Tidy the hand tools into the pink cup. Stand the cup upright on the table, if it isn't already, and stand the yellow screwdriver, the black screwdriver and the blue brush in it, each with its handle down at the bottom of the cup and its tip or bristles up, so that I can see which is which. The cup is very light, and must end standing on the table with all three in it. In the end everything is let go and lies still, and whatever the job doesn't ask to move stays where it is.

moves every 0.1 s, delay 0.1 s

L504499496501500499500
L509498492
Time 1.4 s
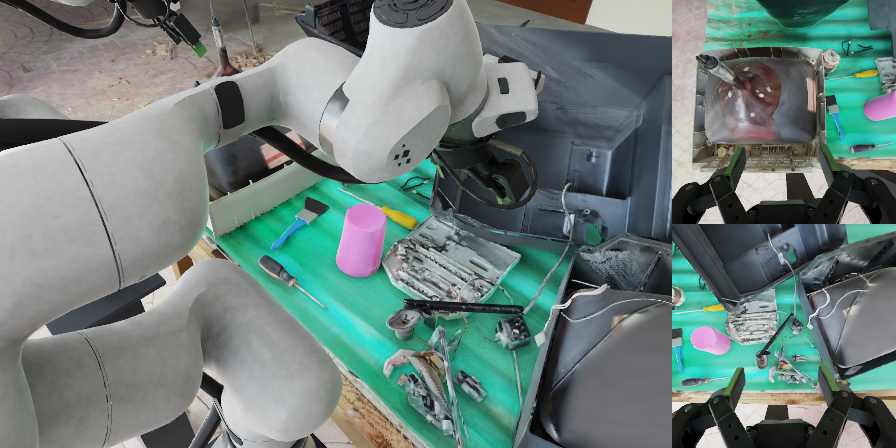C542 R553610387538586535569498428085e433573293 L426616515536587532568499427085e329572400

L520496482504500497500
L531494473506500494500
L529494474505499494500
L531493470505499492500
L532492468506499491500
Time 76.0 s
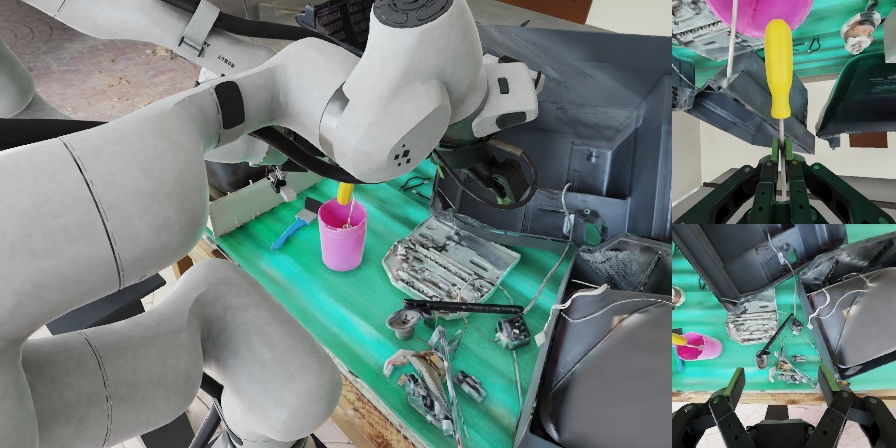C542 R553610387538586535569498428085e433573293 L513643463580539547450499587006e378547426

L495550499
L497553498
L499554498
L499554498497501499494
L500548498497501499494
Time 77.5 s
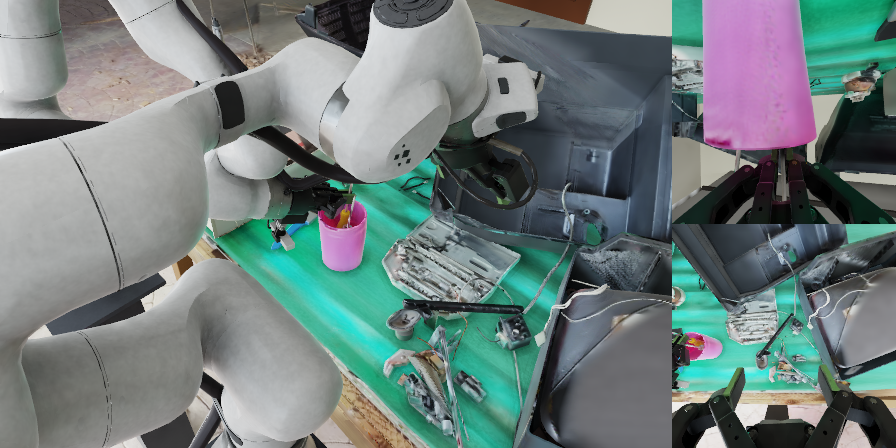C542 R553610387538586535569498428085e433573293 L511674463580538546450500587014e401551456

L498502500500501499507
L497503499
L497503499
L497502499
L498501499
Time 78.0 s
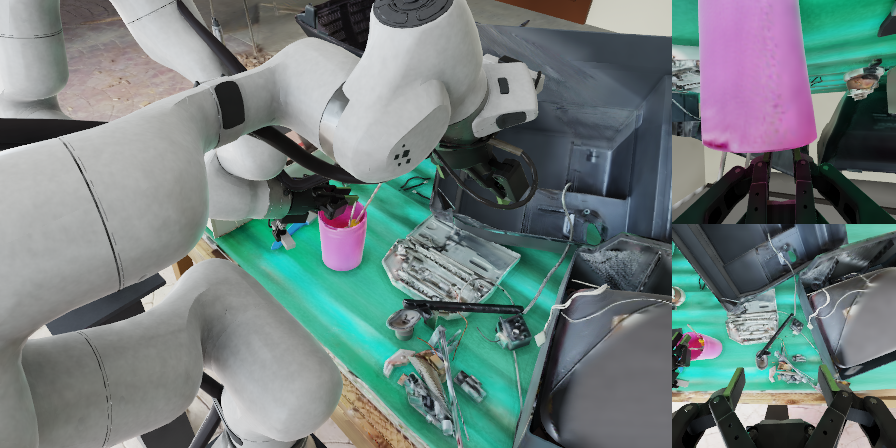C542 R553610387538586535569498428085e433573293 L511675463581538545451499587022e401551456

hold
hold
hold
hold
hold
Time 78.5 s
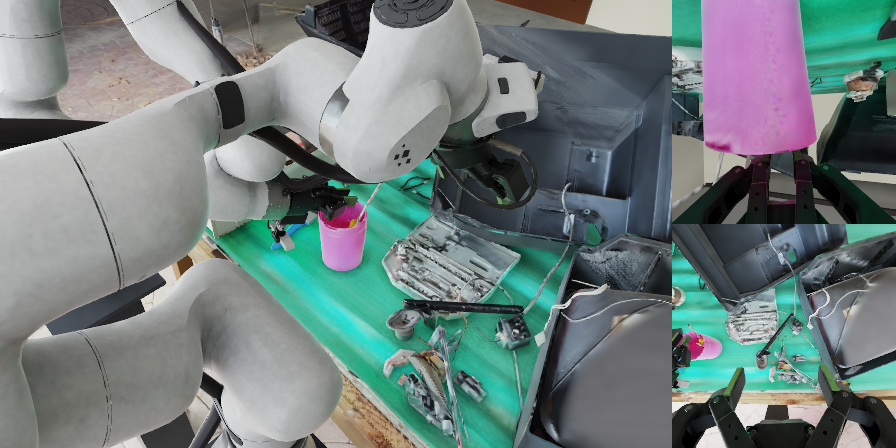C542 R553610387538586535569498428085e433573293 L511675463581538545451500587022e401551456

L497498498
L494496497
L487493493
L480488490
L474485489498499502500
L469482489497499505500
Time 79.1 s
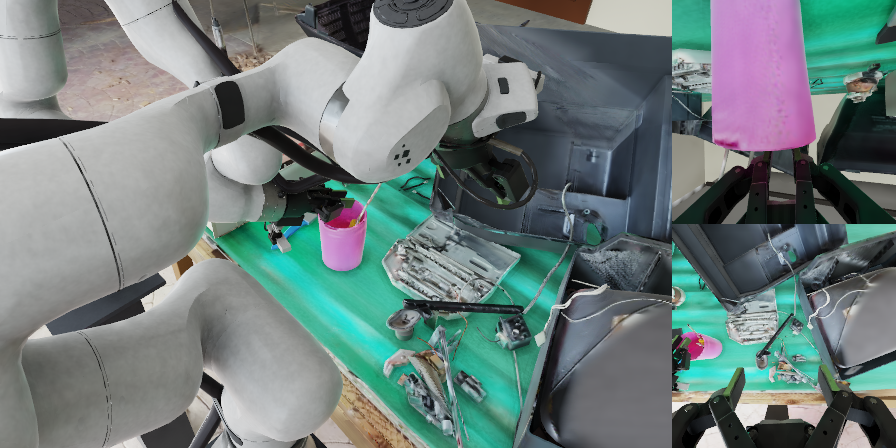C542 R553610387538586535569498428085e433573293 L508675460581539544452501588022e398550452

L472483497494498508500
L475483505491497511500
L481488513488496514540
L485492520485494517540
L491494522483494518540
